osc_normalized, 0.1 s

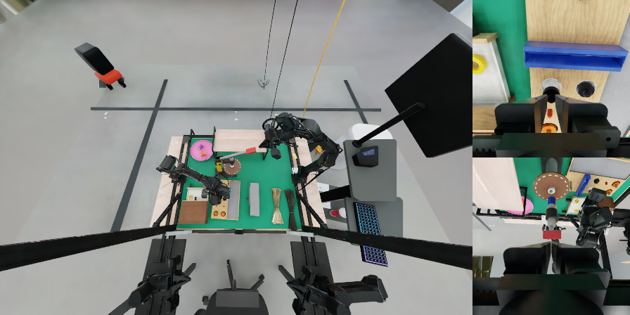R 65 -111 397, -7 74 -67, -100 -10 0, 0. L -157 156 49, -25 1 -97, -2 -100 0, 10. Camera -281 18 1024, 41 0 -91, 1 -100 0

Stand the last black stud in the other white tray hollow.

[0.000, 0.000, 0.000, 0.000, 0.000, 0.000, 1.00, 0.001, 0.000, -0.028, 0.000, 0.000, 0.000, 1.00]
